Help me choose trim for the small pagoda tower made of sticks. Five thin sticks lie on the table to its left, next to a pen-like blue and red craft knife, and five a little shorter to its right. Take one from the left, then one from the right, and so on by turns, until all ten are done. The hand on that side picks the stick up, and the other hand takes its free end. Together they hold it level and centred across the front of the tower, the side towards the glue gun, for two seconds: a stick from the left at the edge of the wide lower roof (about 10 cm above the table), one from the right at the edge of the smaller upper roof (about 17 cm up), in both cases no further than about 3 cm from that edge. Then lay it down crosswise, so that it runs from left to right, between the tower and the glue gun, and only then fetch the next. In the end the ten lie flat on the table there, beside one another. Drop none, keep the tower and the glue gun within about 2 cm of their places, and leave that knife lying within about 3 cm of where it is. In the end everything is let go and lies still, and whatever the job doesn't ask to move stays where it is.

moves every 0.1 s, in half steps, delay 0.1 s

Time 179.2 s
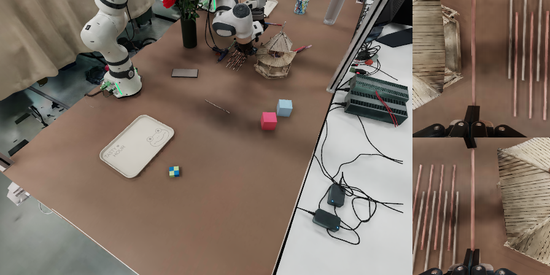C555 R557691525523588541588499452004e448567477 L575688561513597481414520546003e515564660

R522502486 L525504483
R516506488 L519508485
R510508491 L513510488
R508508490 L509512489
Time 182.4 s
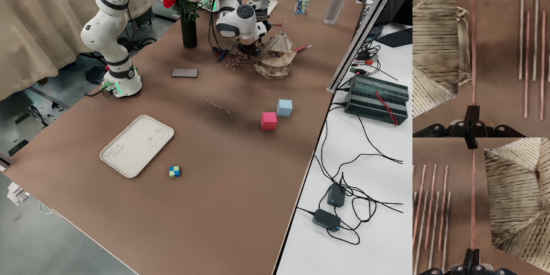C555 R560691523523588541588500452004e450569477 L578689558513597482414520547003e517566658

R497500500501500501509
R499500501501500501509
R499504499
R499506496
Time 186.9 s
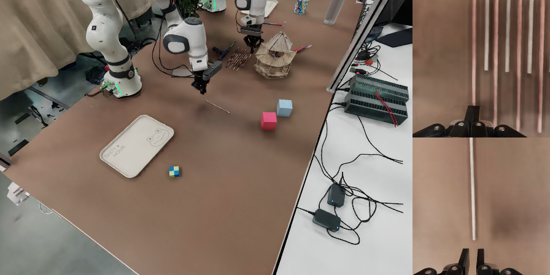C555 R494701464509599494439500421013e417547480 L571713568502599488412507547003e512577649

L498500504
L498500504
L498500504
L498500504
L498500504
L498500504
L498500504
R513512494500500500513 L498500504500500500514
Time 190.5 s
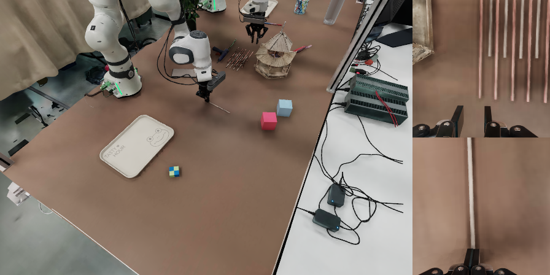C555 R500713461510599493439500421003e431553479 L574697572501599486411507546027e513566658

R536382540496464501500 L510450499487504512500
R551372559493444501497 L512446495484504515500
R557376570490432501497 L513442491481504517500
R556398571489426502497 L512440484478504517500
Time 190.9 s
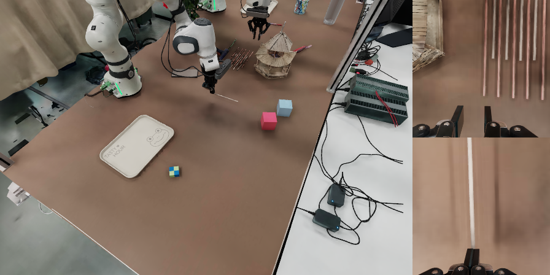C555 R509698468513599494459500409003e424550481 L576690572496598481411505546027e516562662

R555420567486424502497 L512442478476506519500
R555438564486424502497 L511444474476506519500
R556448560486424502497 L512444468476506519500
R558454558484424503497 L512444462477504516500
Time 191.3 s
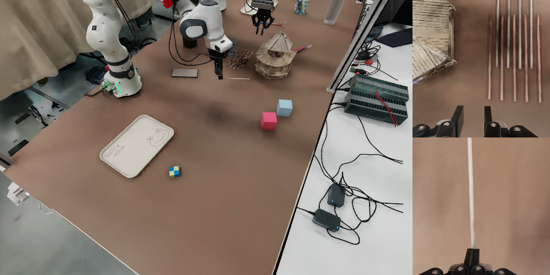C555 R518688478517598494492496400003e419548483 L578683570489596473411502546027e520559666

R559458557484424503497 L514444455477504516500
R563464559484424503497 L515448454479504513500
R568470560484422503497 L515454454481504512500
R572476562484422503497 L515460454484504509500
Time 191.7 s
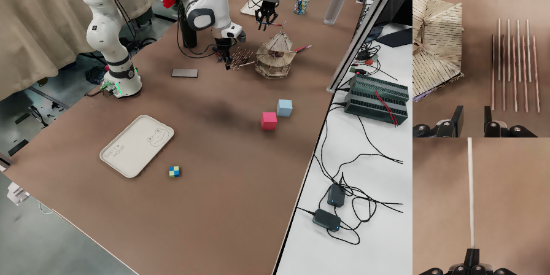C555 R529680489521598496536489407003e421548485 L580674566481592465411500546027e524557669

R577478565484424501497 L514466455485504508500
R585480571484424501497 L514470458488504505500
R589480576486424502497 L515474460491504502500
R602478586484428503497 L513480461493504501500e500516479
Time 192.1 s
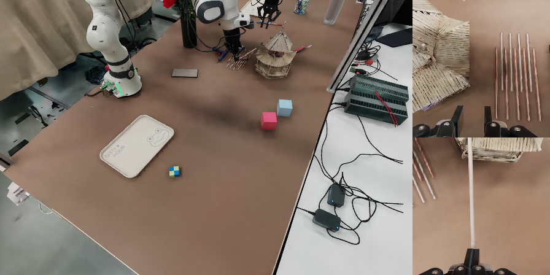C555 R539677499524597499565483426003e426551487 L581670563479590462411499546027e525557669

R614478594486434502497 L513486461494502500500e500518476
R613484590489456502497 L515492463
R605492581491476502497 L516498464
R585500561493488504497 L515506465
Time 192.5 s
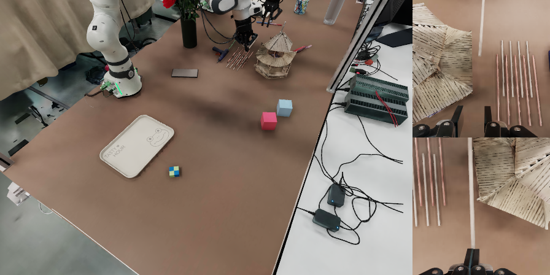C555 R556672515525597502584480450003e436557489 L581666560478589460412499548027e526557668

R567502545493494504497 L516512467
R548504527493498504497 L510528464
R534502517493500504497 L506542459
R521502508491500502497 L505550458
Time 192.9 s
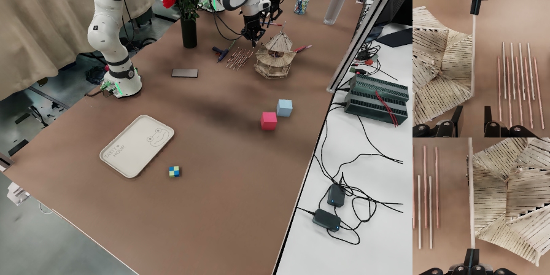C555 R564672522524597503586480453003e443562491 L581668558478589460412499547027e525559667

R511500501491502502497 L504552456
R503500497491502502497 L506544459
R500500494491502502497 L511536461
R500498494493504501497 L515524465494502497500
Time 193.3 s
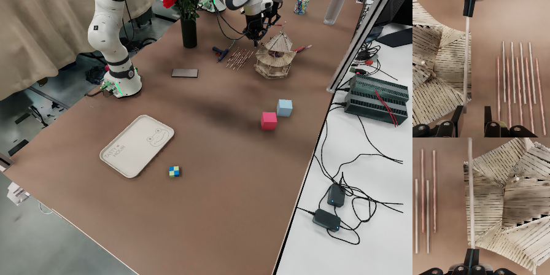C555 R566673523524597503586480454003e445563491 L579673556477589461412497547027e525562663

R499498493493504501497 L517518468494502497500
R499498496494504503497 L517512471494502497500
R499500496 L517510474494502497500
L515510475494502497500
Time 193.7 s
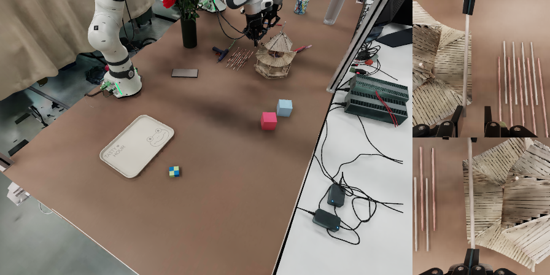C555 R566672522523597501586480453003e445563492 L579674555477589462412498547027e524563662

L515510475494500497500
L515510478
L514510485
L509506489
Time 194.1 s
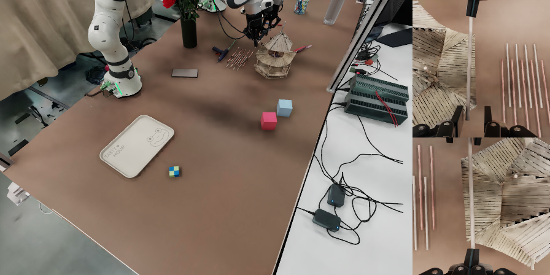C555 R566673522523597499586480453003e445564492 L581675553477589460412499548027e525564660

L504502496
hold
L499496501
L499496501
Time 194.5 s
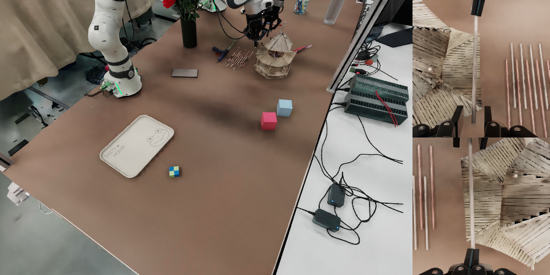C555 R566673522523597499586480453003e445564492 L582676552478589460412500547027e525565659

L497496503
L497496503
L497496503
L497496503
L497496503
L497496503
L497496503
L497496503
L497496503
L497498503
L497500506
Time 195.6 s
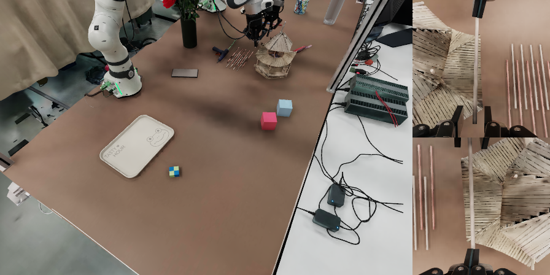C555 R566673522523597499586480453003e445564492 L582675552479589459412500547027e525565659

L497502506
L497502506
L498502504
hold
hold
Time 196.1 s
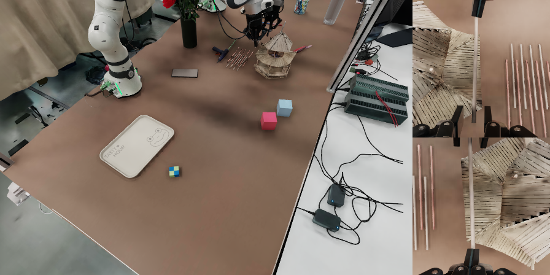C555 R566673522523597499586480453003e445564492 L581676552478589459412500547027e525565660

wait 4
L500500500500500500473
L499500501500500500473
L499500501500500500476
L499500501500500500486
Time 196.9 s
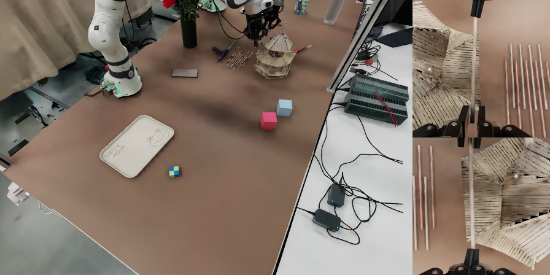C555 R566673522523597499586480453003e445564492 L581676552478589459412500547006e525565660

R504498496 L504500499500500500495
R509498495 L509500495
R518498490 L516500491
R523500484 L523500487
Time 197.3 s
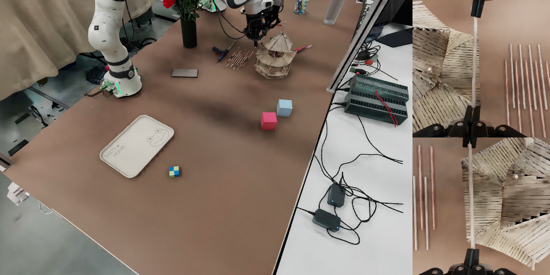C555 R566672522523597499586480453003e445564492 L581675552478589459412500547004e525564660

R526500484 L526502484
R526504484 L528504486
R522508486 L523508487
R518510487 L518510490
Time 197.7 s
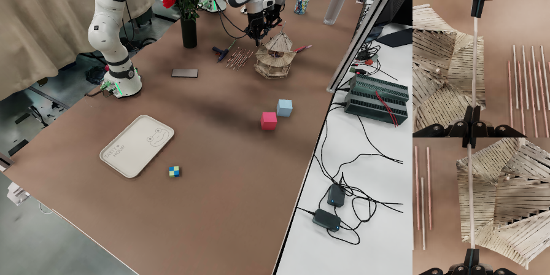C555 R568671521523597499586479453003e446564492 L583674552479588458411501547004e526565660

R513512488 L515512489
R511512488 L512512489
R509512489 L512512489
R509512489 L510512491
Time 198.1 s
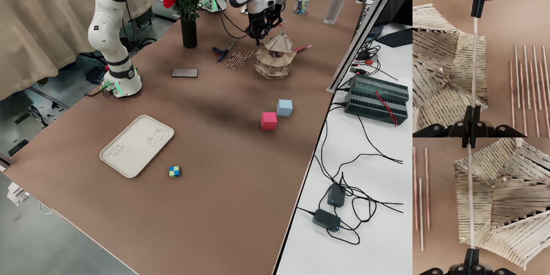C555 R569671521523597499586479453003e446565492 L584674551479588458411501546004e526565659

R508510490 L509510492
R505508493 L506508495
R502504496 L503506497
hold
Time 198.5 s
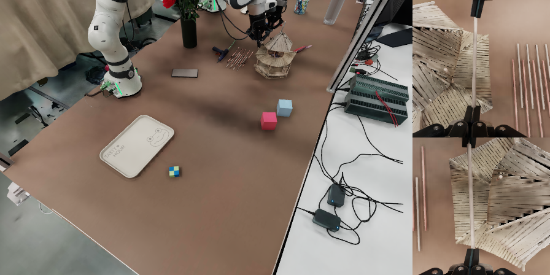C555 R570673520523597500586480453003e447566492 L585676550479589459412500547004e527567658

hold
R497496500
R499496501
R499496501
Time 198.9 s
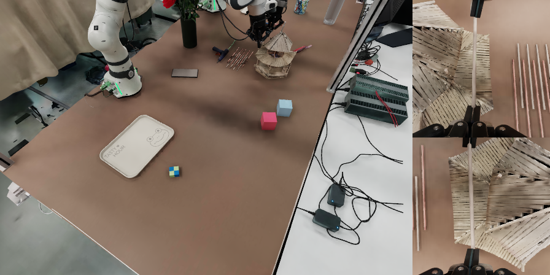C555 R570672520523597500586480453003e448566492 L585676550478589459412500547004e527567657

R499496501
hold
hold
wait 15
L499500499500502500514
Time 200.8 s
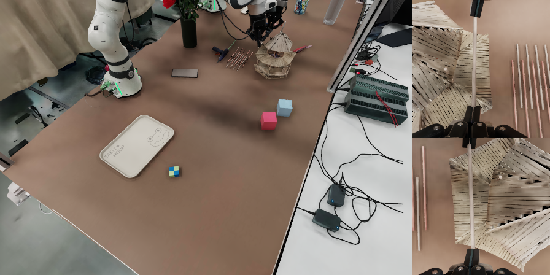C555 R570672520523597500586480453003e447566492 L585676550478589459412500547004e527567658

L499500499500502500509
L499500499500502500508
L502498496
R497504500 L503496494
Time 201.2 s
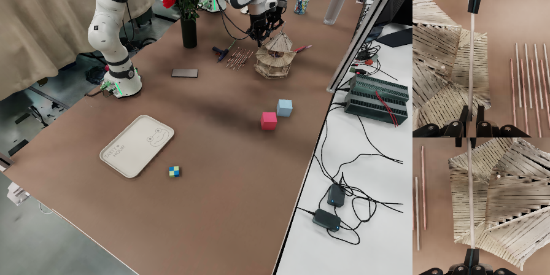C555 R570672520523597500586480453003e447566492 L585676551478589460412499547013e527567658

R497504500 L503496494
R499504501 L502494496
L502494496
L502496496
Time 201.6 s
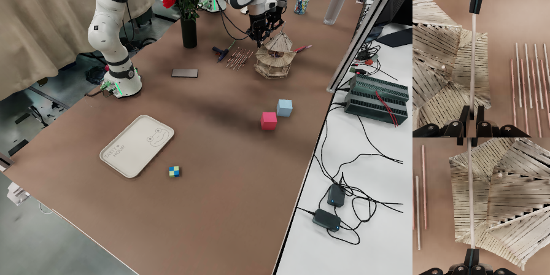C555 R570672519522597500586480453003e447566492 L585676551478589460412499547013e527567658

L502498496
hold
L503500506
L506498516
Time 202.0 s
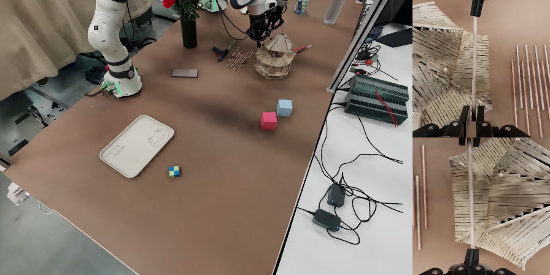C555 R569672519522597500586480453003e447566492 L585675550478589459412500548013e527567658

L511496530
L513492545503500500500
R482500510 L515486565509500498500
R463502522 L516482580513498494500
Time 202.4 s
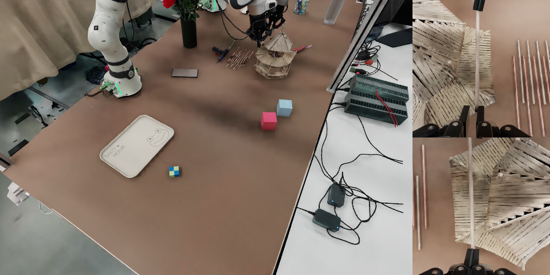C555 R569672520522597500586480453003e447565492 L588675553479589460412501548013e528566659

R426508540 L515476591519498491500
R395514554501500501497 L510474598525496491500
R374538554504500504497 L503472599526496490500
R366558548504500507497 L503472599526494490500
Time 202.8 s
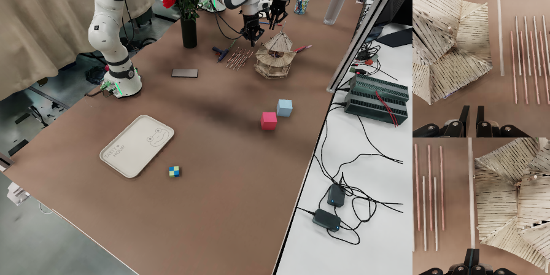C555 R557676527520598501587482453003e443562493 L593671566485594470413502550013e527561664

R394594523505500509497 L501474596525494491500
R425622503507502507497 L498476593523494493500e471468542
R475634482505502506497 L494480583519494494500e474472540
R516640472507502505497 L493482573516494497500
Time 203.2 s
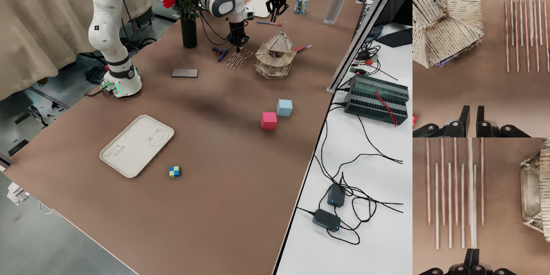C555 R543688530516599502588487453003e441560493 L596667577490598480413502550013e525557669

R544622471 L490486560510494499500
R558604475 L489488553504494502500
R562574485 L488492546503494503500
R560554492 L488492540501494504500
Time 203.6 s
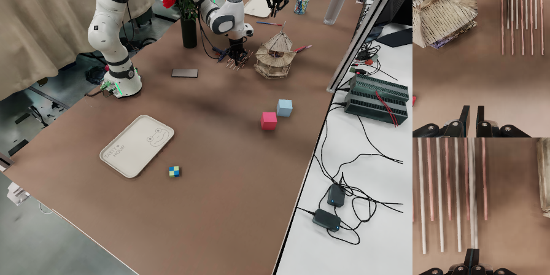C555 R544707524513599504586491451003e449568492 L597664586493599485413501550013e524554674

R551536497 L487494533
R544528498 L487496528
R536522498 L486498523
R531520499 L486500521
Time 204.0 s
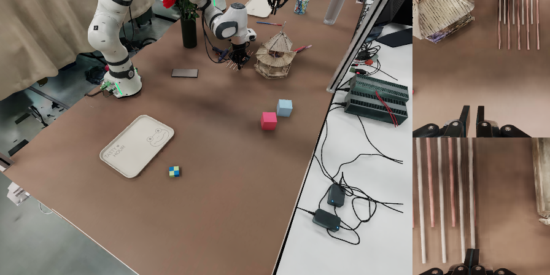C555 R548710524513599505586491450003e453572492 L598663589492599485413500549013e524552677

R527518497 L485502516
R526516499 L487502512
R524514500 L487504509
R523514498 L488504508
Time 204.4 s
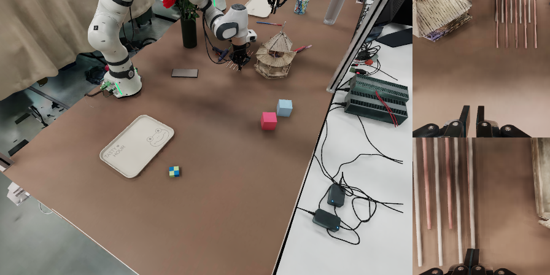C555 R548711524513599505586491450003e454573492 L597662590492599485413500549013e525551678

R523512498 L488504508
R523512498 L488504508
R520512498 L490504507
R516510499 L496502504
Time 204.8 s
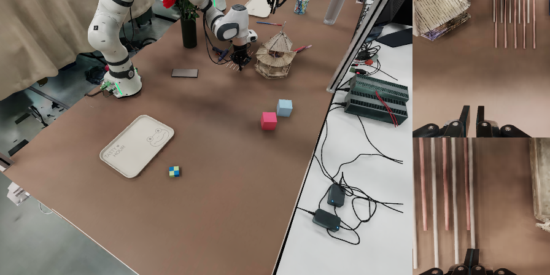C555 R550712523514599505587490452003e455574492 L596663591491599486412499548013e524551679

R508506500
hold
hold
R497498500
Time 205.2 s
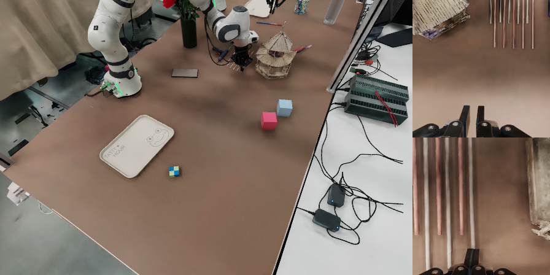C555 R552713523514599505587490453003e456575492 L596663591491599486412499547013e524551679

R497498500
R497498500
R497498500
R497498500
R497498500
R497498500
R497498500
R497498500
R497498500
R497498500
R497498500
R497498500
R497498500
R497498500
R497498500
R497498500500500500514 L500500500501500499540
R497498500500500500510 L500500500501500499540
